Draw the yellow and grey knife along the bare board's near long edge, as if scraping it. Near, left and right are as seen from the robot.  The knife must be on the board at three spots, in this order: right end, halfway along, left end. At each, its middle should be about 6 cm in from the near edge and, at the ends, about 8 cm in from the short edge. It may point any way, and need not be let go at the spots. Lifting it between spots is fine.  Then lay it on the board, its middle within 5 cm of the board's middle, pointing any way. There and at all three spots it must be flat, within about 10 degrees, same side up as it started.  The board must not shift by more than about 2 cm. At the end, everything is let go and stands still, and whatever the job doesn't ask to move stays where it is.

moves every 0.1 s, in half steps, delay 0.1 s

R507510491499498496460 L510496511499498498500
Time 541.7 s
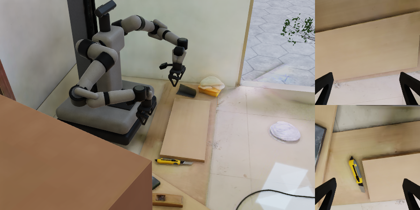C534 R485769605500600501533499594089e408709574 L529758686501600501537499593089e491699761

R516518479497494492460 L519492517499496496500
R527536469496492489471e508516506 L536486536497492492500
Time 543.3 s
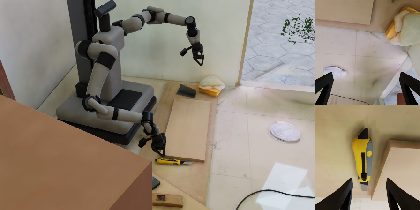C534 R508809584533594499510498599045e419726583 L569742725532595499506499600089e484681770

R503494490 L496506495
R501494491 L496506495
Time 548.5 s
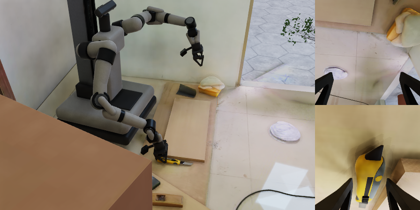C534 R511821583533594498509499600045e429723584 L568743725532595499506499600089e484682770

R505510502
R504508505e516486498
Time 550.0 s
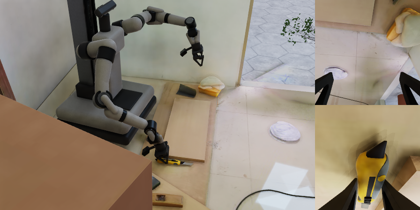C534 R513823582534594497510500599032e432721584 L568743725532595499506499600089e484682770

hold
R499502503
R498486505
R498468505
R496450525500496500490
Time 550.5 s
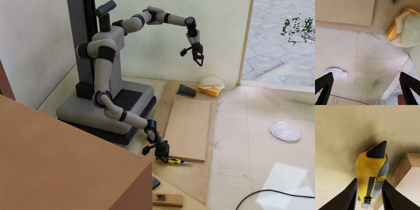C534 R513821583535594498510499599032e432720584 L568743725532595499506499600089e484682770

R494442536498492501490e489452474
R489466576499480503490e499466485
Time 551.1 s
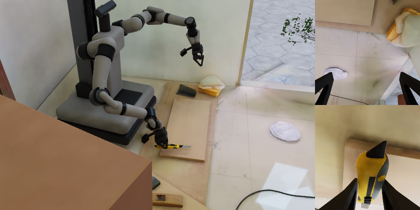C534 R512813604535594503493499600032e431716581 L568743725532595499506499600089e484682770

R496526531
R493524517e517498507
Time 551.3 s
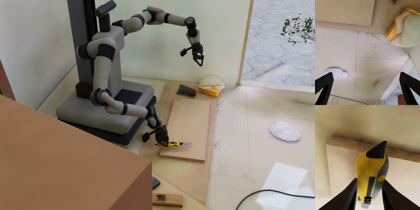C534 R512814607535593504491499600032e431717582 L568743725532595499506499600089e484682770

R494516508e518490502
R500506500
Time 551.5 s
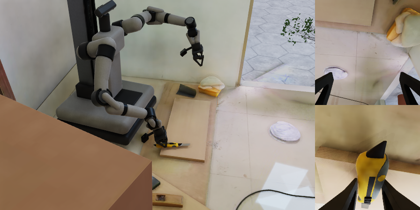C534 R510818610534594505490498599032e432717583 L568743725532595499506499600089e484682770

R508506497
R503506503
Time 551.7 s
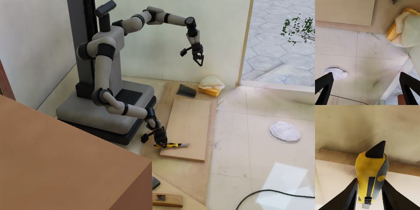C534 R511818609534594504491499600032e433717583 L568743725532595499506499600089e484682770

R501502504
R501502502
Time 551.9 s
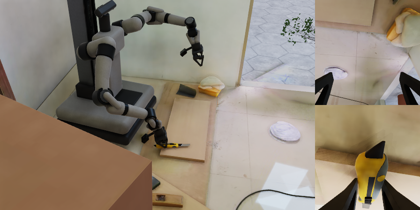C534 R511818609534594504491499600032e433717583 L568743725532595499506499600089e484682770

hold
R502490512
R504478524
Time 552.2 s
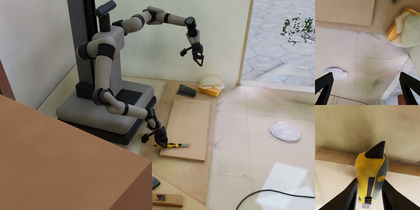C534 R511818609534594504491499600032e433717583 L568743725532595499506499600089e484682770

R508478552501494502490
R510482571499488503490
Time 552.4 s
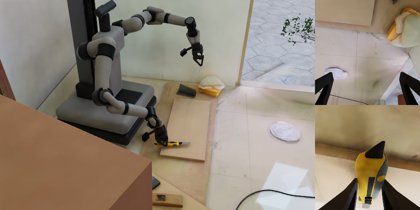C534 R512816611535594504491499600032e434717583 L568743725532595499506499600089e484682770

R516490598500484500490
R522494620502482499490
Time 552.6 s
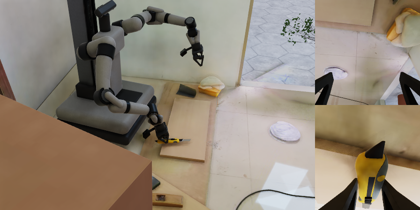C534 R513815618534594504487500599032e436718585 L568743725532595499506499600089e484682770

R524498621502480499490e553520541
R524498621500480500490e557516546
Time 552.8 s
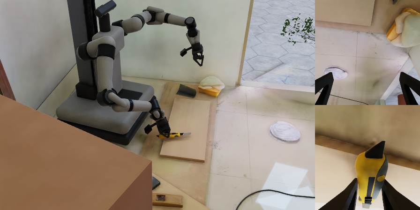C534 R515814631534594508481499598032e439720588 L568743725532595499506499600089e484682770

R526498610498482501490
R528492609500482500490
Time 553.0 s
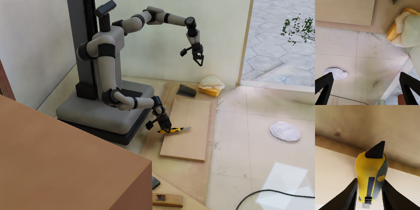C534 R517815642533594509474499597032e445722593 L568743725532595499506499600089e484682770

R522498592501486497490
R513508572499490498490
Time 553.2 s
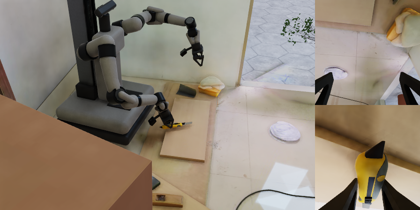C534 R521813654533594513468498595032e450724598 L568743725532595499506499600089e484682770

R507514542e529498528
R497520527e524492519
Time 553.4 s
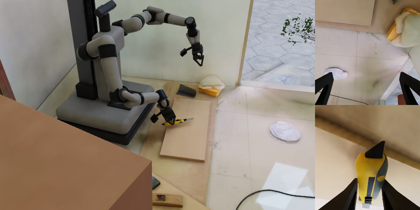C534 R522814658533593513467499594032e452725601 L568743725532595499506499600089e484682770

R500512513
R511502502
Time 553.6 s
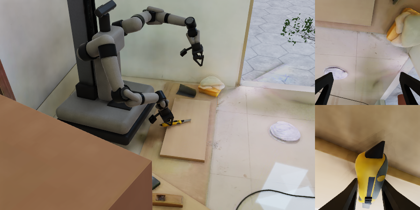C534 R519818660531594512466499594032e453725603 L568743725532595499506499600089e484682770

R506502504
R504506505e513490506
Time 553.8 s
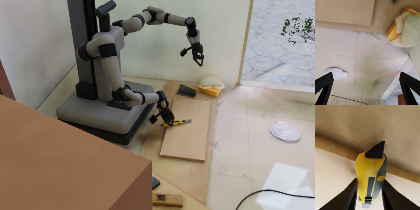C534 R520818660532594512467500594032e454724603 L568743725532595499506499600089e484682770

R501506504e512488504
hold
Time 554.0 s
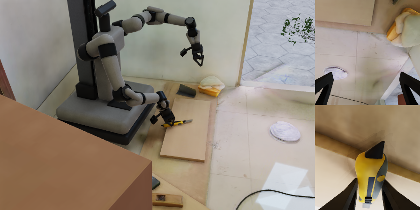C534 R522818659533594511467501594032e455724603 L568743725532595499506499600089e484682770

hold
R498500505
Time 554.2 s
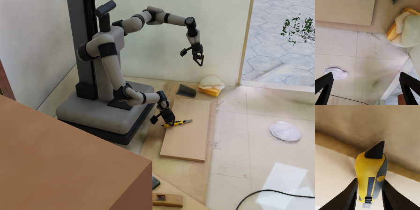C534 R522818660533594511467500594032e456723604 L568743725532595499506499600089e484682770

R498500505
R497502503
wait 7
R502488512
R504476524
R511474554500496500490
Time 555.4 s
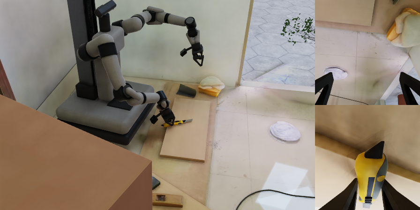C534 R521817662532594512467499594032e456723604 L568743725532595499506499600089e484682770

R520474580500492500490
R525484606502490499490
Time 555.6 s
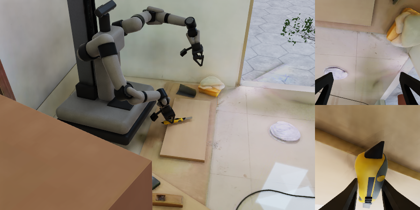C534 R523815669532594513464500593032e459724608 L568743725532595499506499600089e484682770

R525492618502490499490
R523496619500490500490
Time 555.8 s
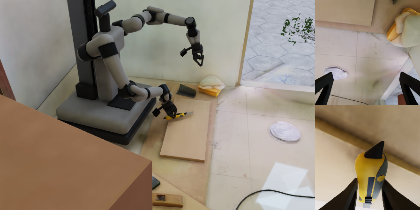C534 R525814677531594514462499593032e462724614 L568743725532595499506499600089e484682770

R523492617499490498490
R522490596501490497490e537482585
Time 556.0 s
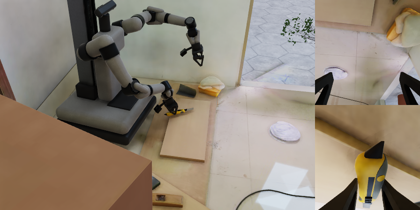C534 R527814688531594514459499591032e465725623 L568743725532595499506499600089e484682770

R516492579502492499490e533474573
R517492564502494499490
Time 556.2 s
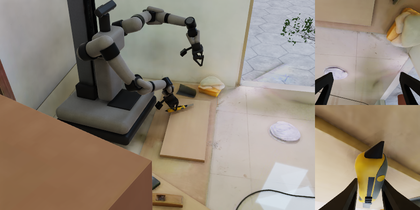C534 R527815699529594516455499589032e469724633 L568743725532595499506499600089e484682770

R523488558
R517494560501496497490
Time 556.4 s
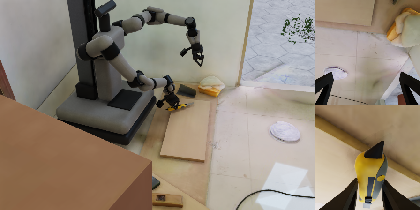C534 R530815702530594515454501589032e471722639 L568743725532595499506499600089e484682770

R509500561e516470575
R509504543e513466567
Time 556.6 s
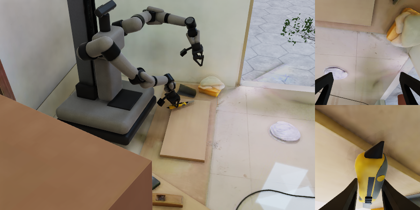C534 R530816708530594515453500588032e472720645 L568743725532595499506499600089e484682770

R510502533
R511502519
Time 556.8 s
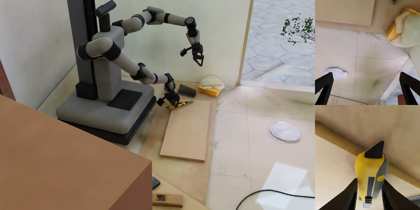C534 R531817710530594515453500588032e473718650 L568743725532595499506499600089e484682770

R500504517
R499506509
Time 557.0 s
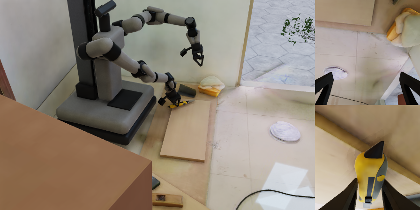C534 R532817711530594516453501588032e473716653 L568743725532595499506499600089e484682770

R502506506e503484531
R503502508e502484525
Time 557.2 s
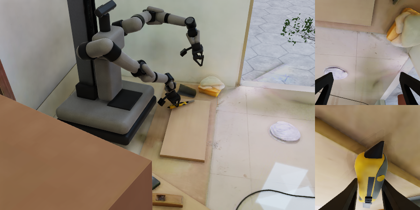C534 R532818711531594516453501588032e473715656 L568743725532595499506499600089e484682770

R500498506
R499498504
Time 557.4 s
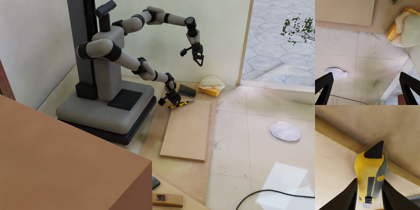C534 R532818712531594516453500588032e473714658 L568743725532595499506499600089e484682770

hold
hold
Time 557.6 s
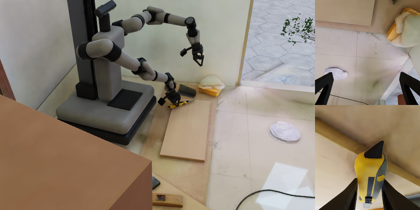C534 R532818713530594517453499588032e473714657 L568743725532595499506499600089e484682770

hold
R501486491
R500474483
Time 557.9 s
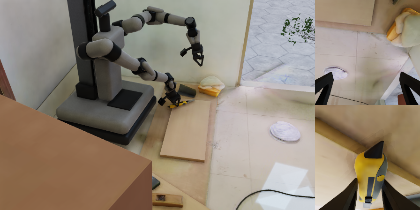C534 R531817713530594518453498588032e473714656 L568743725532595499506499600089e484682770

R509468448
R513474417496506499490
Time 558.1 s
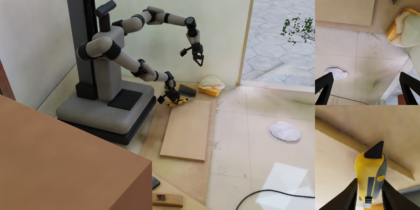C534 R531813713530593520453496588032e474715650 L568743725532595499506499600089e484682770

R512492385494512500490
R515504369494518500490
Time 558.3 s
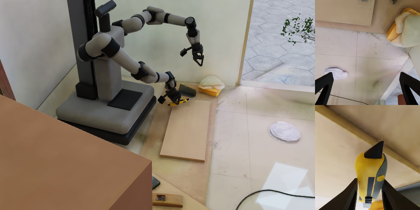C534 R532811703530594518455497589032e475714639 L568743725532595499506499600089e484682770

R518506366496520499490
R519502370497520499490
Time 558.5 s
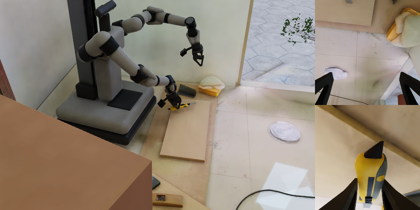C534 R533812690531594514461498592032e474713630 L568743725532595499506499600089e484682770

R517498375499520498490
R516498378499520498490
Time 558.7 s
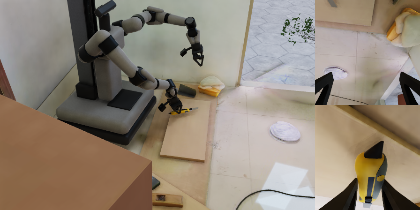C534 R534812679532594512467499595032e473712623 L568743725532595499506499600089e484682770

R515504393498516501490
R515508410500514500490
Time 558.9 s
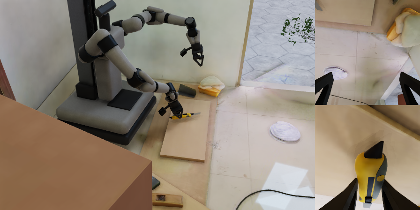C534 R535813666532594509473500596032e471711617 L568743725532595499506499600089e484682770

R510514445502508499490e486510479
R509520467e492518494
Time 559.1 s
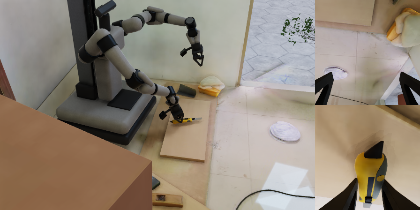C534 R536814661533594508476500597032e471711615 L568743725532595499506499600089e484682770

R501520485
R491518499
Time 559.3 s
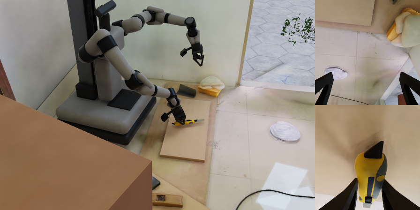C534 R538816657534594508478500597032e470712614 L568743725532595499506499600089e484682770

R498510505
R502506506
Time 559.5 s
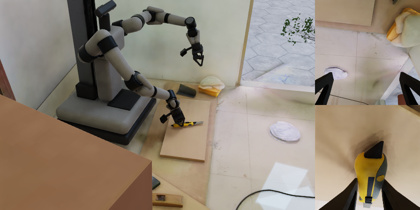C534 R537817657533594508478500597032e470713615 L568743725532595499506499600089e484682770

R501504502
hold
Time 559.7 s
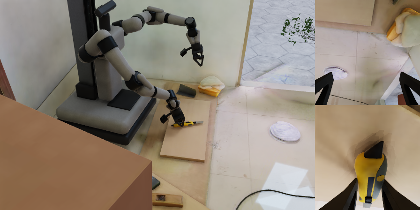C534 R537818658533594508477500597032e470713615 L568743725532595499506499600089e484682770

hold
hold
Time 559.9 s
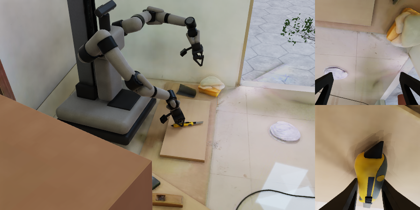C534 R537818658533594508477500597032e470713615 L568743725532595499506499600089e484682770

R501500502500500500540
R501500502500500500540
R501500502500500500536
